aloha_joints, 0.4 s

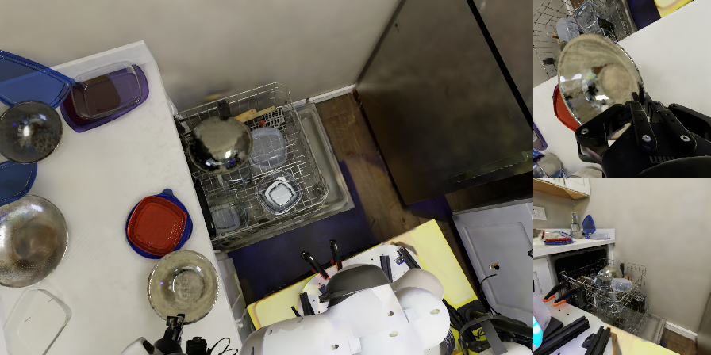R joints 27 14 55 -115 -38 109 40, 198 513 110, 37 -21 -91, -79 44 -42, 12. Camera 276 224 1160, 17 -8 -98, -41 -91 0
[0.475, 0.252, 0.958, -2.001, -0.658, 1.901, 0.691, 0.13]

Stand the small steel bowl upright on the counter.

[0.722, 0.511, 0.861, -1.760, -0.832, 1.741, 0.812, 0.00]
